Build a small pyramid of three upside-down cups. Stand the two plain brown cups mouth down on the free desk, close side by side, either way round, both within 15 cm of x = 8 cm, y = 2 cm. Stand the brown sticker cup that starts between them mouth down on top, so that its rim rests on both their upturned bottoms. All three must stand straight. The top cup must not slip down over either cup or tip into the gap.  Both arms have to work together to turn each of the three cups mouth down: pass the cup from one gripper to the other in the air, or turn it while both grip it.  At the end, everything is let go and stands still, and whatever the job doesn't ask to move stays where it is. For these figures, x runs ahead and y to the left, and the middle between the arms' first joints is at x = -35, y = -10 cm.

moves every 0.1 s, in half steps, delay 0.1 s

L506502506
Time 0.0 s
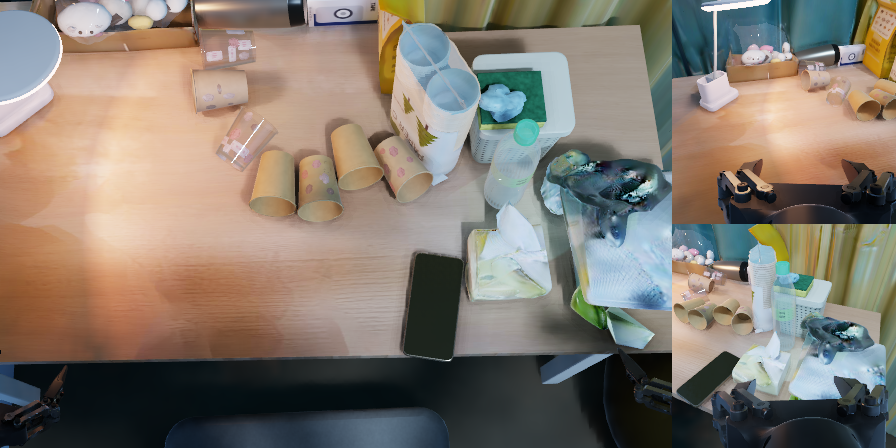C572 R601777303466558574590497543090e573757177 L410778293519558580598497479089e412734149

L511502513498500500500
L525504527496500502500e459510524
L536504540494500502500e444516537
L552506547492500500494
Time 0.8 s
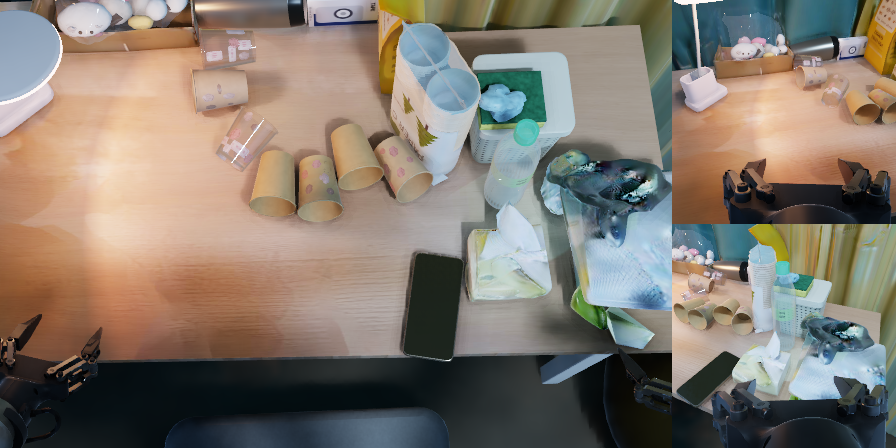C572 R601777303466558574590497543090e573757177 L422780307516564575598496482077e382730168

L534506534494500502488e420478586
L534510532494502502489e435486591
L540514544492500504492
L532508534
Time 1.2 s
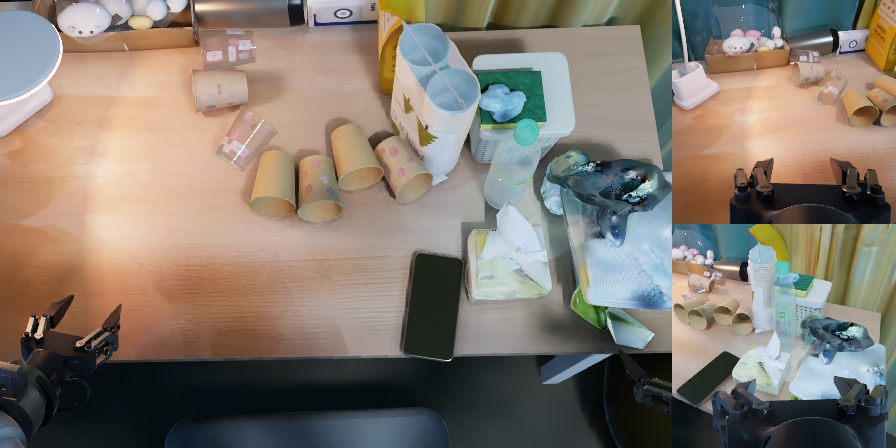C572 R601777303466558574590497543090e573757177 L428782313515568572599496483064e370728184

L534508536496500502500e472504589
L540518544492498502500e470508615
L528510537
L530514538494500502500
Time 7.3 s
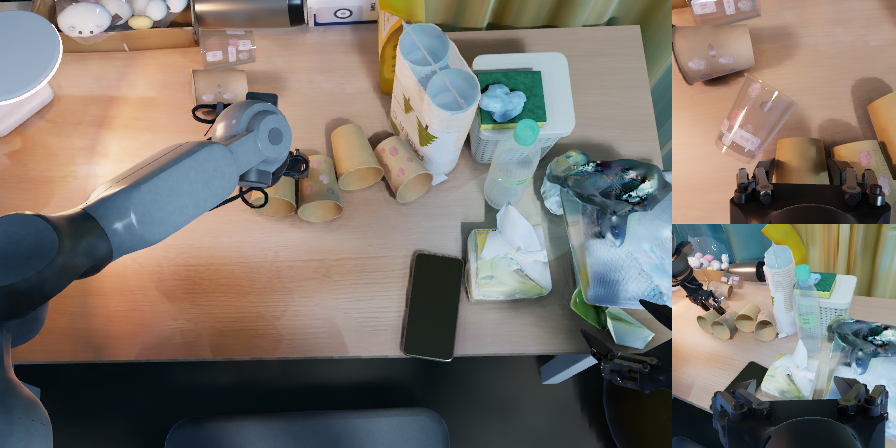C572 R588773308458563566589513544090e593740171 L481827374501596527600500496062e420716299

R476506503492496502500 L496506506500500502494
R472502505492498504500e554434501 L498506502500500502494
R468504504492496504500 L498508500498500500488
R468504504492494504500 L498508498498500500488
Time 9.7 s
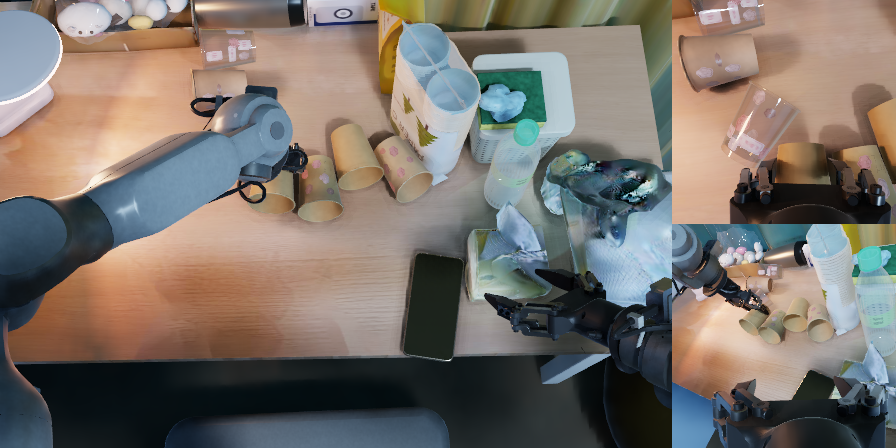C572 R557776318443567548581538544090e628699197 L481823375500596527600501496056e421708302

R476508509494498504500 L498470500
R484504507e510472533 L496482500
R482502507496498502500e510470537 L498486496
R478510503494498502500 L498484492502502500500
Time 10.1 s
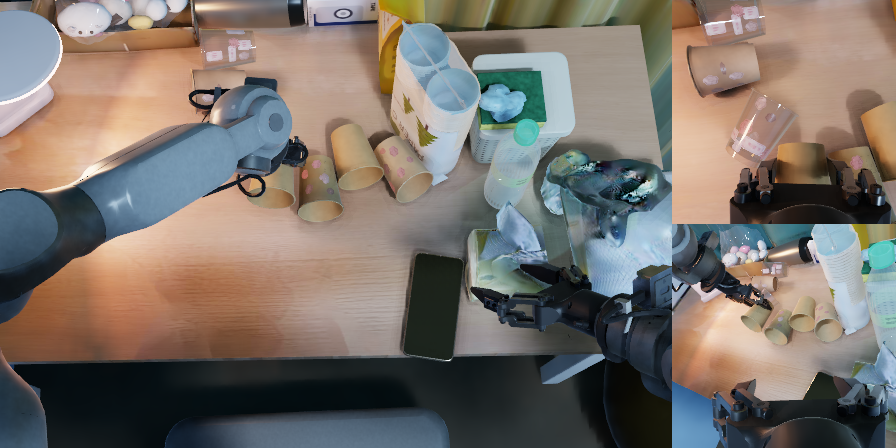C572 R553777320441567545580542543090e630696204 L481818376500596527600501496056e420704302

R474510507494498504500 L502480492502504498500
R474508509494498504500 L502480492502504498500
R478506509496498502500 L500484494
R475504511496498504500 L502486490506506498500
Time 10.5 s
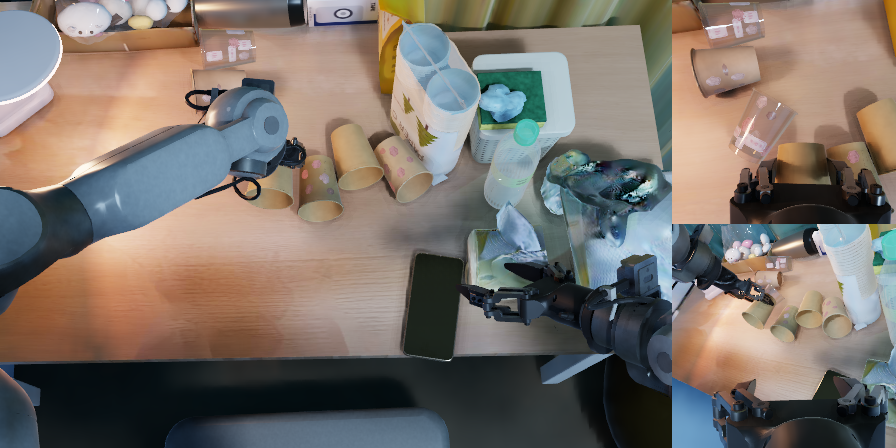C572 R547778321438567541578546542090e632693212 L481814374502596529600500494056e416701302

R473504511494498506500e506486544 L503486486510508497500
R473506513494498504500 L505488478508510496500
R474508509494496502500 L505488476508510496500
R478506507496498502500 L505490480506508496500
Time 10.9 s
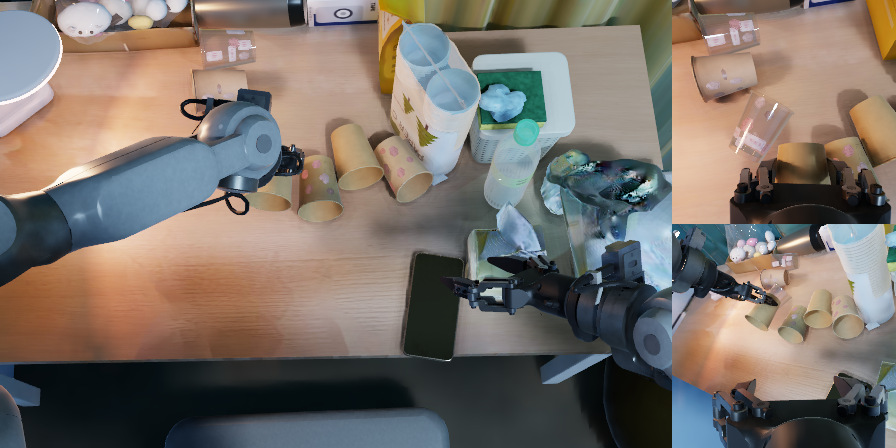C572 R542779323436567538576550541090e633692219 L481812372505594535599499489056e412699301

R478504509496498504500 L503488478508510496500e474478493
R474506509494498506500 L505484476512512495500e468476490
R472506509494498504500 L503484472512512495500
R472506509494498504500 L504486468510512495500
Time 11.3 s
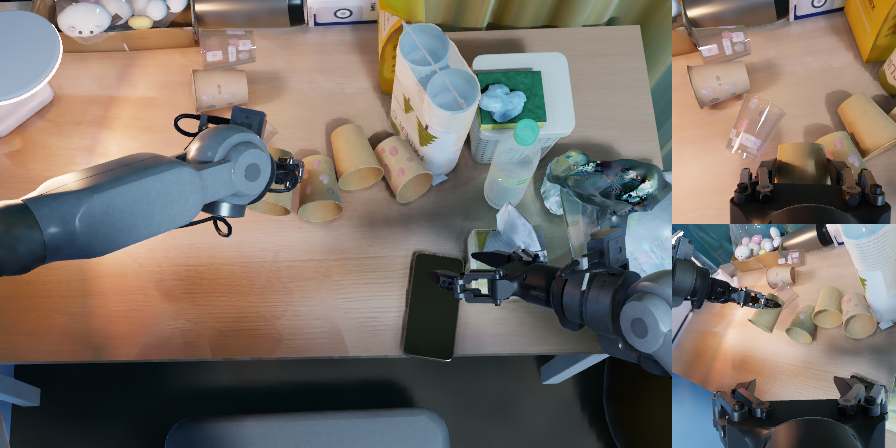C572 R537779324434566535574554540090e633691226 L482809369511590542598497482057e406696299

R478504507496498504500 L505488472508510496500
R478506509494498504500 L503486474508510496500
R474506509494498504500 L505484474510512495500
R471506511494498504500 L503484472512512495500
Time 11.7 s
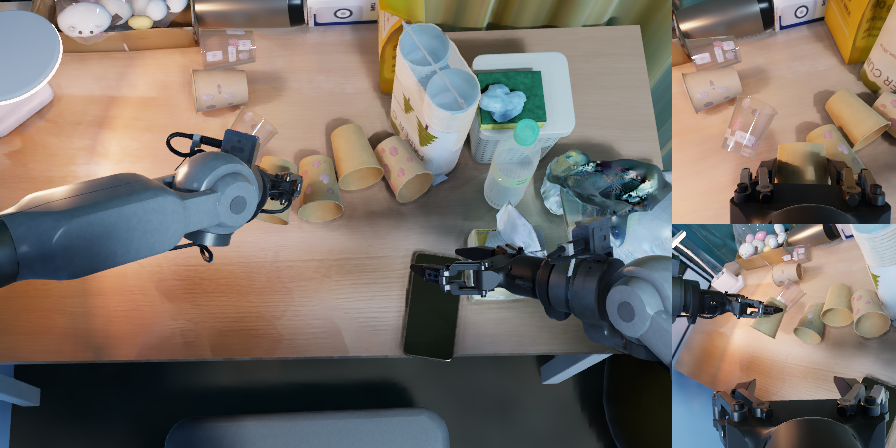C572 R532780326431565532572558538090e632690233 L483806365517587547597495475057e400694296

R472506509494498504500 L506484468512512495500
R480504507 L505488472508510494500
R478504507496498504500 L503488474508510494500
R476504509494498506500 L503484476510510495500
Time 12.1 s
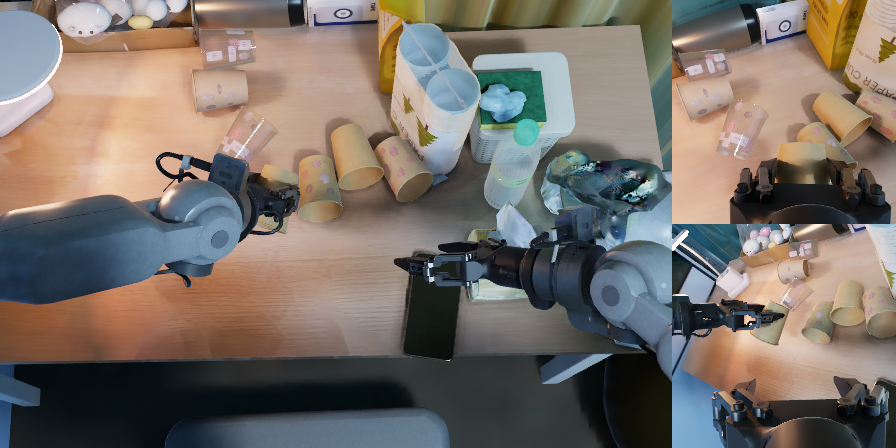C572 R527780328429564529570561537090e631690240 L484802361524581553594494467057e394693293

R471504511492498504500 L503484470510510495500e467506478
R471504511494498504500 L505482470512512495500e467508476
R476504507496498504500 L505488474508510496500
R478500507496498504500 L507488472508510496500
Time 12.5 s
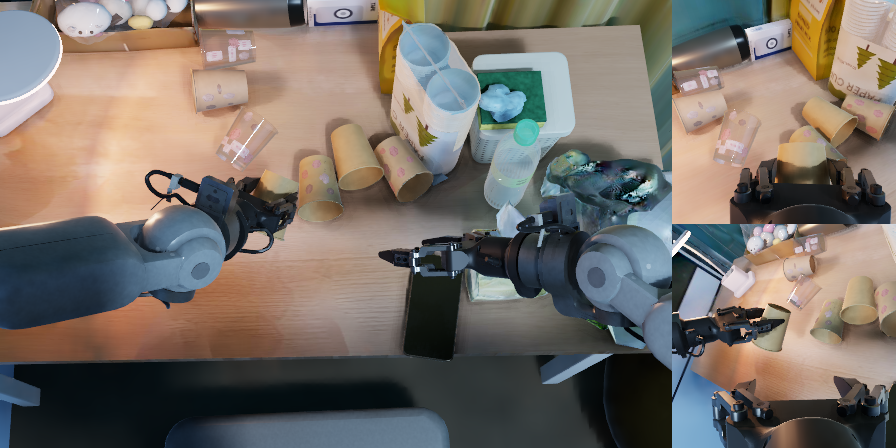C572 R522781329427563526568565535090e630689247 L484799357530576558591494460057e388694289

R476498509494498504500 L505484474512510495500
R471496511494498504500 L503484470512512495500
R471496511494498504500 L504486468510512495500
R480498507496498504500 L503488476508508494500
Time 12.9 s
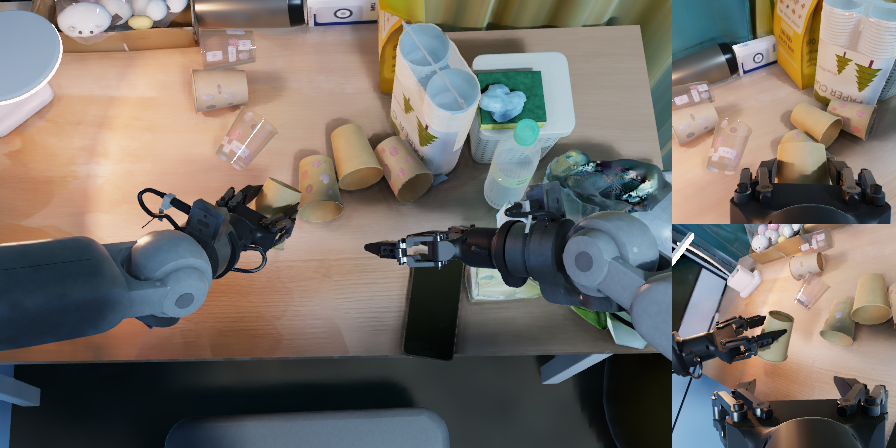C572 R517780331425562523565568533090e628689252 L485795353537569562588495452057e384693286

R482494507496498504500e489486527 L503488476508508494500
R480488507494498504500e489482529 L505486474510512495500
R475482511494498504500 L503486470510512495500
R475480511496498504500 L503484472512510495500e473510473
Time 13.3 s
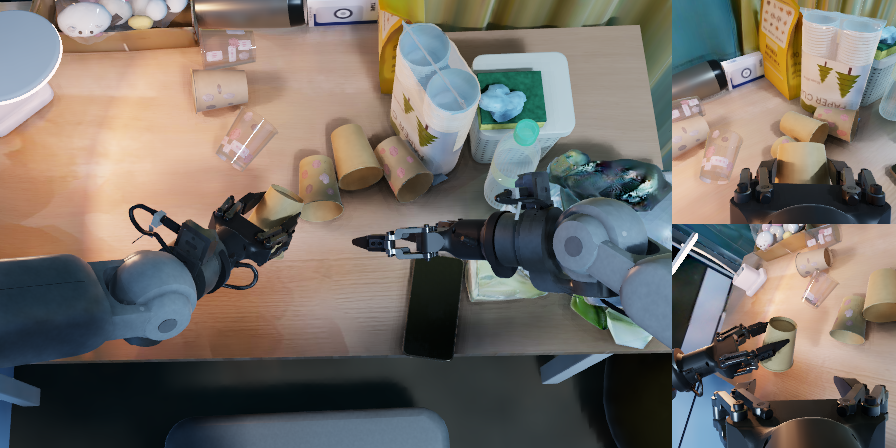C572 R513778332423560519563571530090e626687257 L486792349545563564584496446057e380693283

R482486507496498504500 L503488476508508496500e477510477
R484484509 L503490474506508496500
R481480511496500504500 L505482476510510495500
R480476509494498504500e487478525 L503486472510510495500
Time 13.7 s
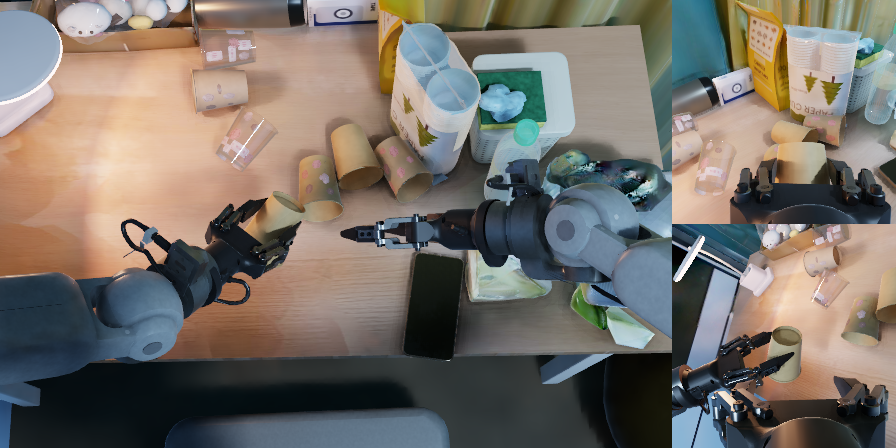C572 R508774333420558516560575528090e624685262 L487788344552555566579498439057e376695278

R484480509496498504500e487474525 L503490476508510496500
R488484507 L503492480506508496500
R490486507498500502500 L501492482506506496500
R492492506 L501496488
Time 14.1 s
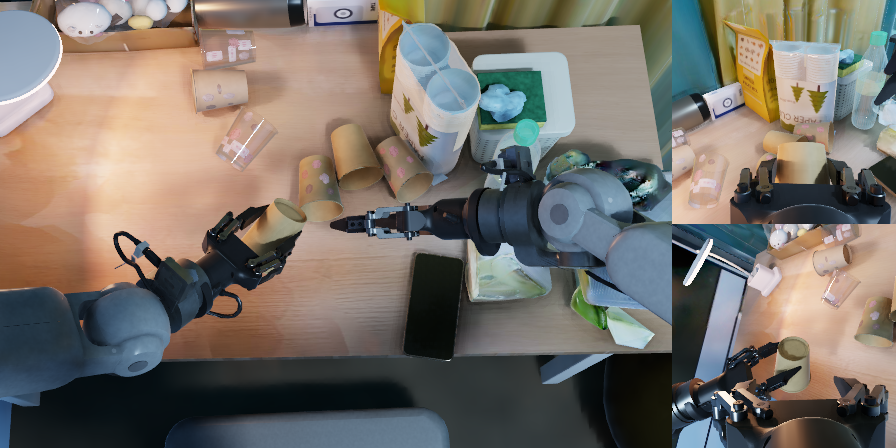C572 R506771334419557514559576527090e623683265 L488786341556550566576500435057e373694276

R498498504 L500502490
L500500496
L500500496
L500500496
L500500496
hold
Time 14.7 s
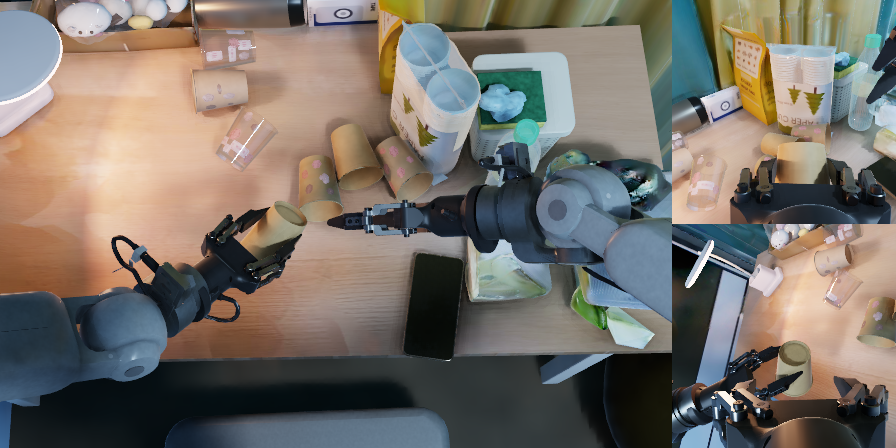C572 R505771335419557514558577526090e622682266 L488786340557549566575500434057e373695275

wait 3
R490508501500498500494
R482516505500498500494
R482516503500500500488
R482516501498500500489
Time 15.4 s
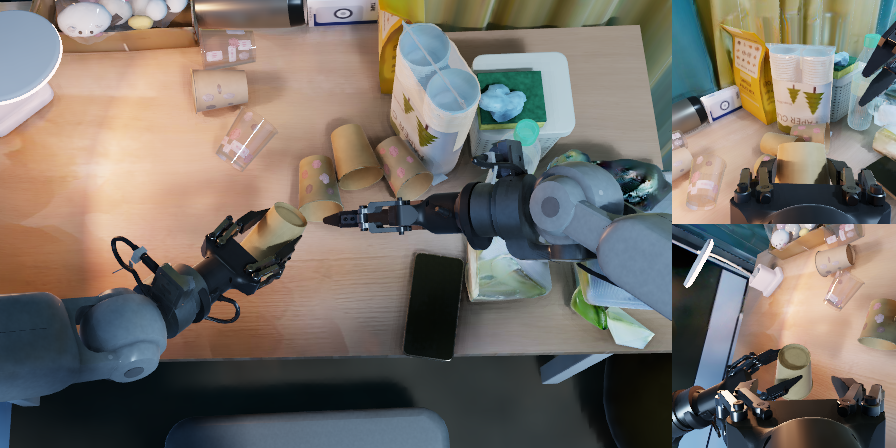C572 R503772336419557514558577527084e620682268 L488786340557549566575500434057e373695275

R480518501498500500492e478486531
R476520503e474486537
R476522501
R476520505
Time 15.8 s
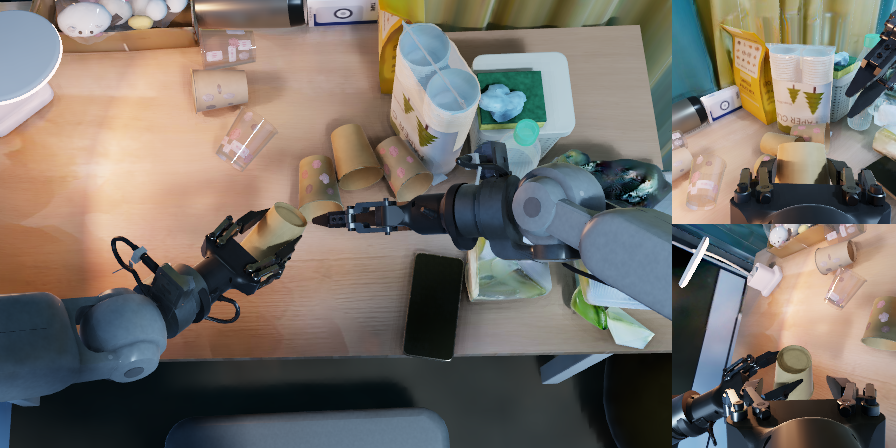C572 R498775337419557514558577526075e617681274 L488786340557549566575500434057e373695275

R476522501
R482516501498498500500
R480516501
R478518503
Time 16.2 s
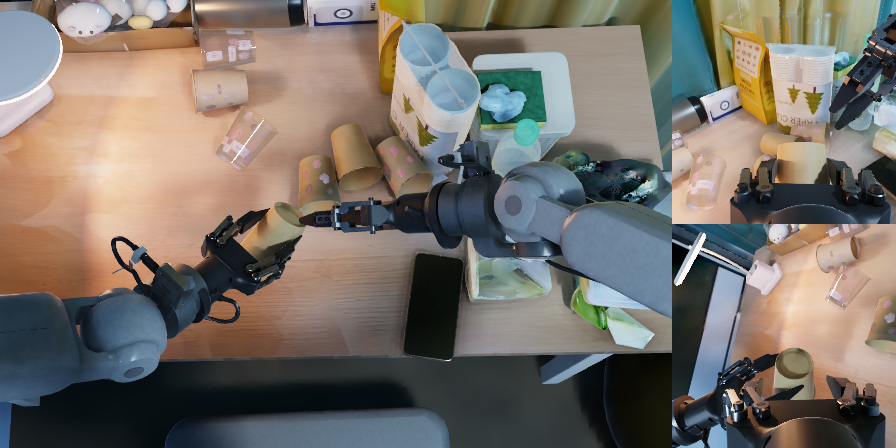C572 R495778338419557513558577526075e614681278 L488786340557549566575500434057e373695275

R474522501e475498529
R476522501e475498529
R476522499
R478518501
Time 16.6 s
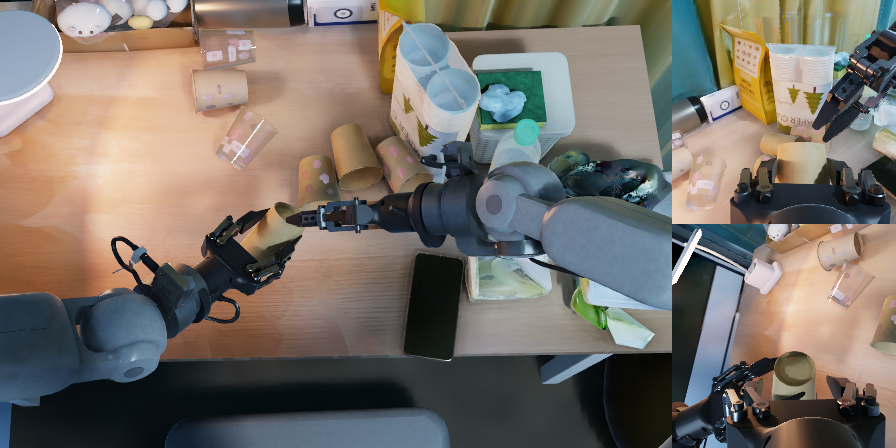C572 R490782339419557513558577526075e610681283 L488786340557549566575500434057e373695275

R478520499498498500494
R476520501500498500494
R474520501500500500488
R478516499500500500488
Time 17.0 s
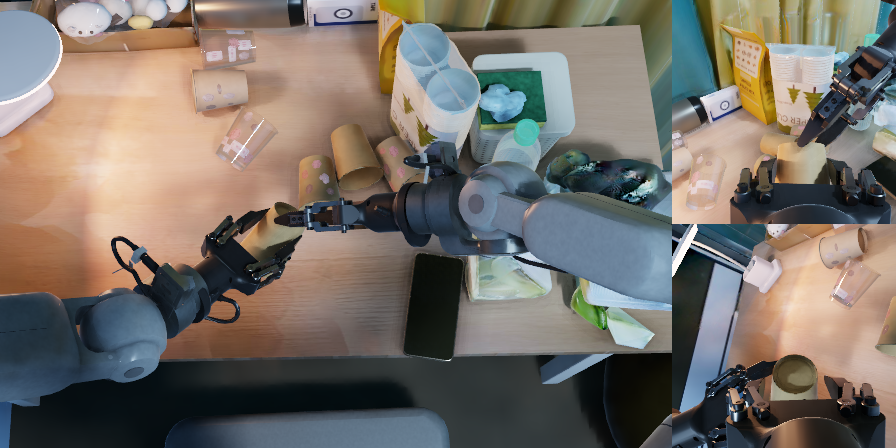C572 R486785340419557512558577526068e606683286 L488786340557549566575500434057e373695275

R484514499500500500488
R486512499500500500488
R490508498498500502488
R492504498500500502488
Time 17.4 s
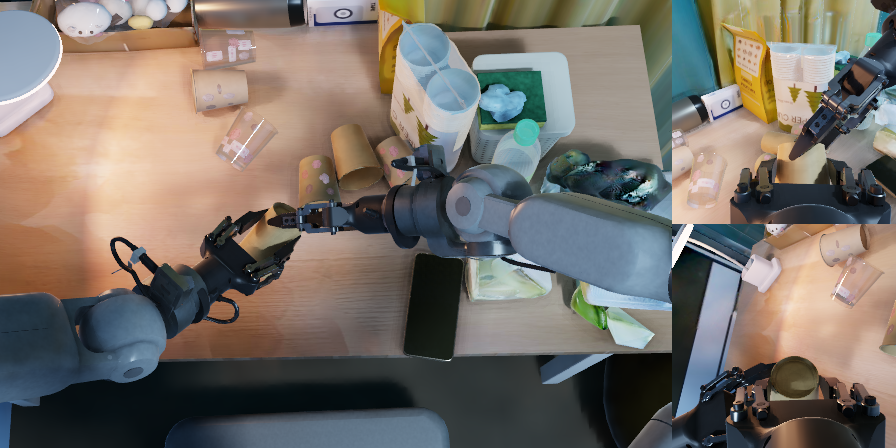C572 R483787340419557512558577526055e604684289 L487786340557550566576500435057e373695275

R496502498500500500494 L504496500
R496500498500500500494 L504496500
R496500496500500500494 L504496500
R496500496500500500504 L504496498
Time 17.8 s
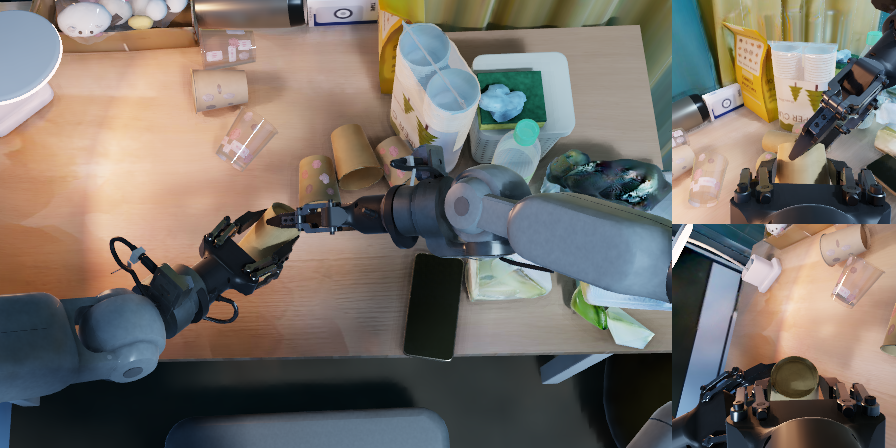C572 R483788340419557513558577526055e603685289 L487786340557550566576500435057e373695275

R496500496 L504496498500500498524
R496500496 L504496498500500498524
L494498494500500500518
L485498489500500502505
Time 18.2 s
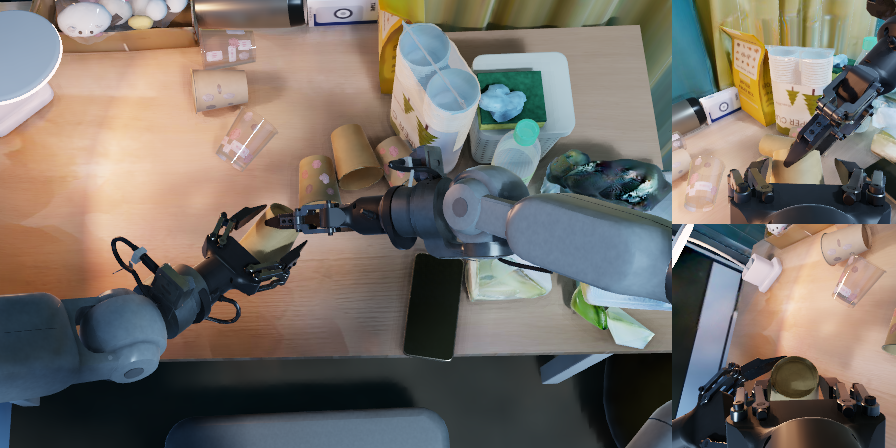C572 R482787340419557512558577526055e603685289 L488785339558548566575500434079e372694274

R500502500 L477492485
R500504500 L477490481
L477490481
R500502500 L477492479
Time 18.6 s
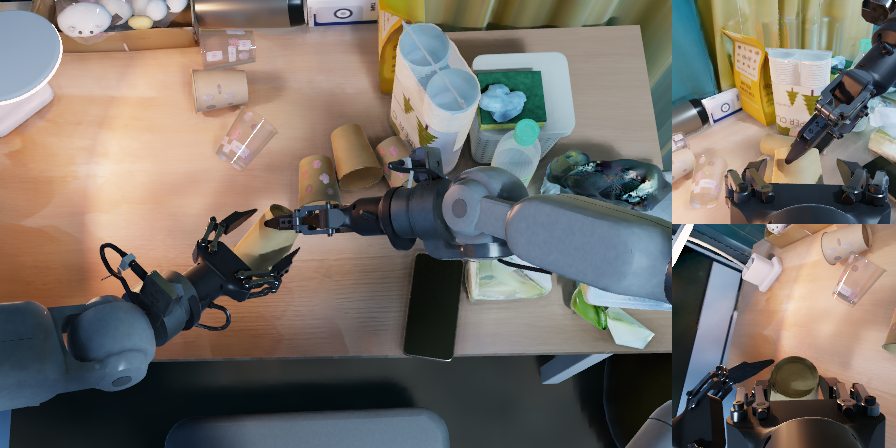C572 R482788339419557512558577526055e603685289 L485782336558548565575500434079e369692270

L479494485
R498508498502498498500 L481494485
R496514496504498496500 L479490483
R496516494 L477490481
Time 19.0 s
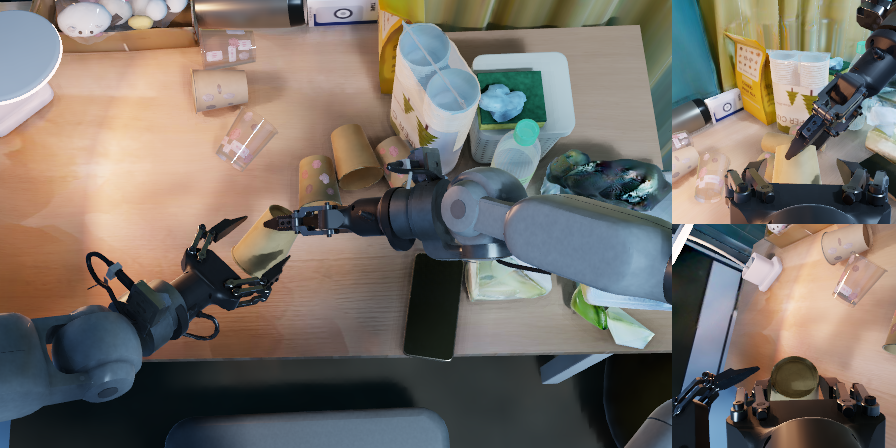C572 R482788339419557513559576527055e603685289 L482780333558548566575500434079e366691266

R497516490504498496500 L477490481
R497518490 L477490481498498500500e476500459
R495514490 L479494485e480504465
R495520488504498496500 L484496491494498500500
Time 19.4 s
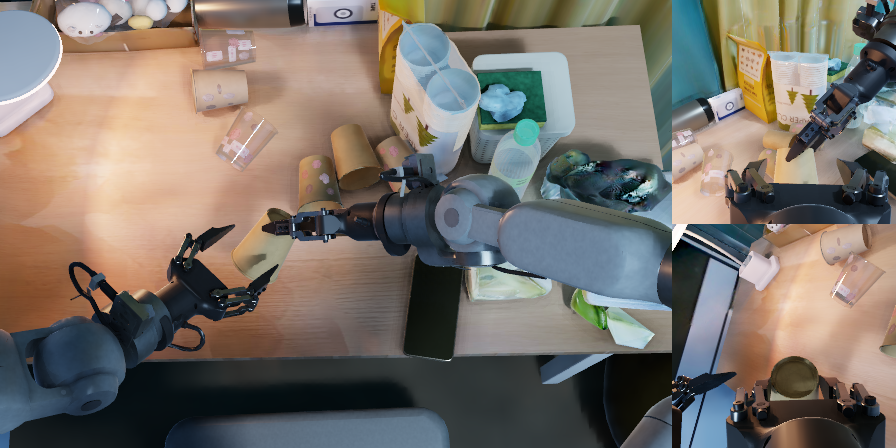C572 R481791339420559514560574530055e602686290 L479777329558549565575500434079e362690260

R493526488508498494500 L486496493492498498500
R491530482506498494500 L484492497494498498500
R491530482506498494500 L484496497494496498500
R491530482506498492500 L484496497492496498500
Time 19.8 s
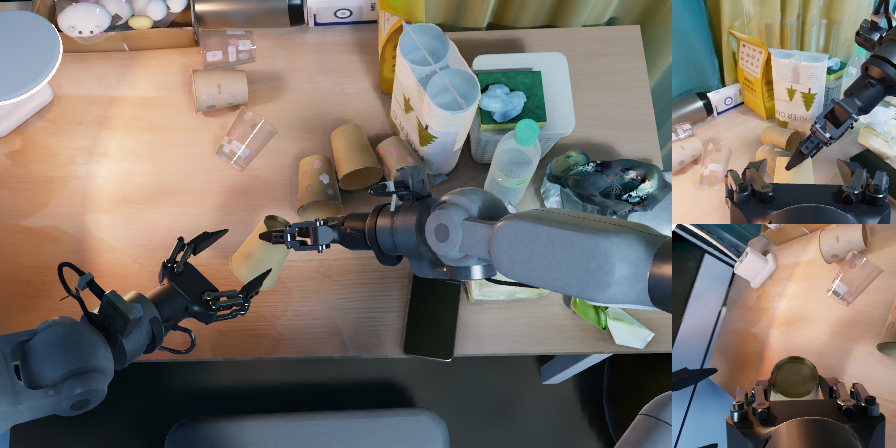C572 R480796338422560517562571534055e601687292 L477776328559550563575495434079e360689256

R491522484502498494500 L488498497494498498500
R491520486504496496500 L488496503492498496509
R493524488508496494500 L488500505486498493509
R493530484510498491500 L481498513484496495507
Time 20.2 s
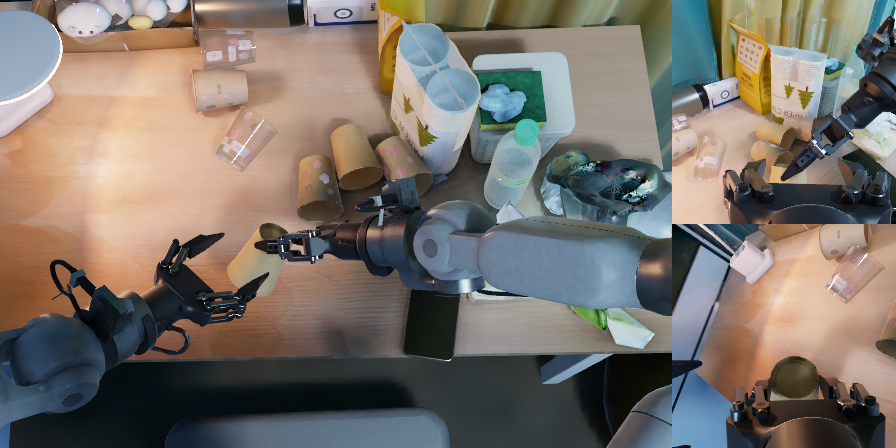C572 R479800336424563519564567538055e598688293 L476775326561552560575488435084e359688253

R489530481510498491500 L481498515484494495500
R491518482504496496500 L485498513492496496500
R493520484506496494500 L483500511488496493500
R493524488512496491500 L479500511478494491500
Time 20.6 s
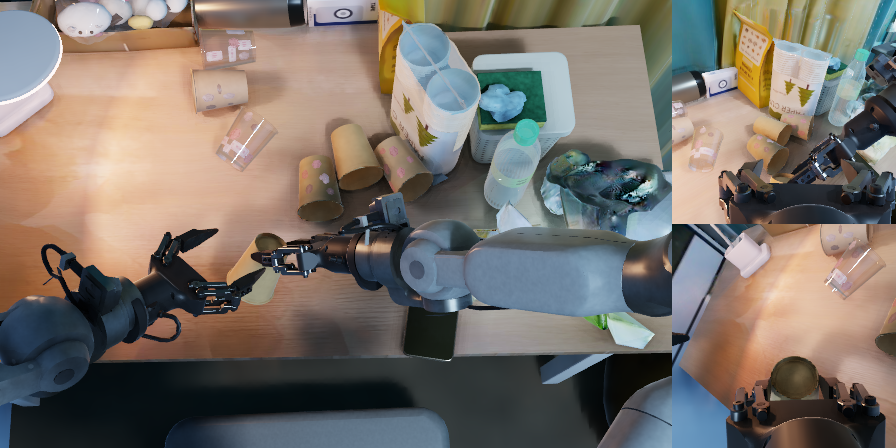C572 R477804334427565522567560543055e596690295 L475774327563555555575478437088e358687251

R489526481513496489500 L477496517478494491500
R489526481513496489500 L477494519477494489500e495506486
R491524484515494487500 L475496517473494489500e495508488
R493518484510496491500 L477498517480494491500
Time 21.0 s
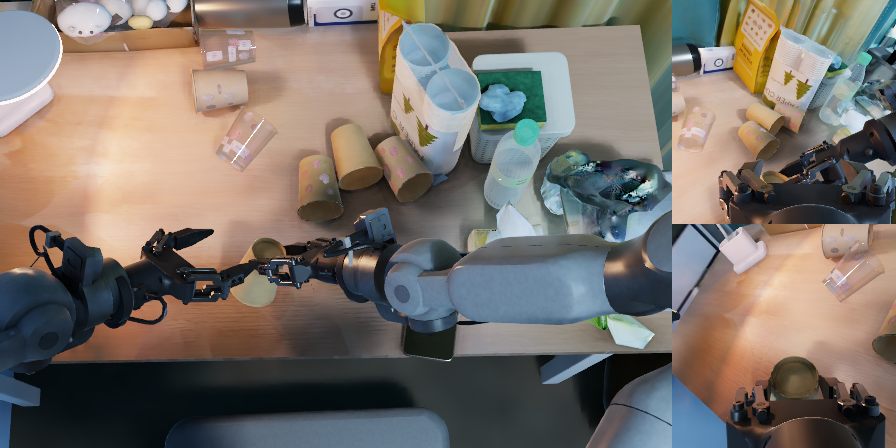C572 R476809333432568528571550550055e592691298 L473772328567559546573461444088e357687249

R493514486512496491500 L479498517478494491500
R495516488515496487500 L477500511473494489500
R493512484510494491500 L479496517480494491500
R491508486510494493500e486506507 L481500515482496493500
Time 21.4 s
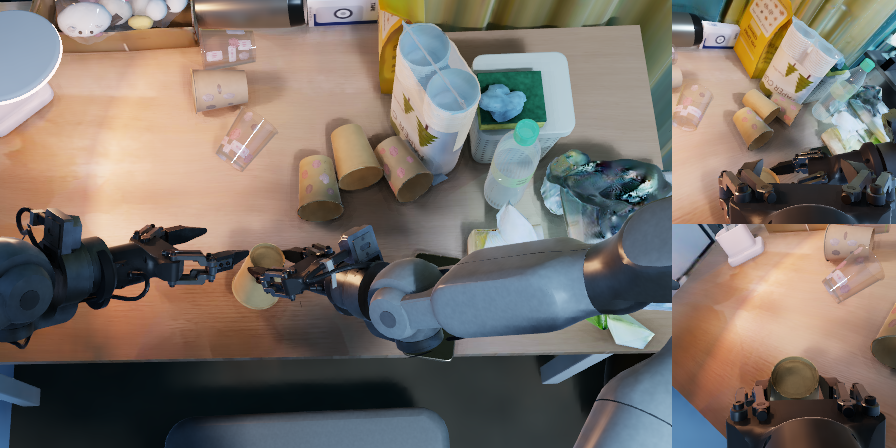C572 R476812332437570534573539555055e588691300 L471771329570560538571446454088e357687249

R498510494512498491500 L483498511480496491500
R495508490512498491500 L479498517480494491500
R495506490508496492500 L483500513486496495500
R495506490506496494500 L485500511488498495500
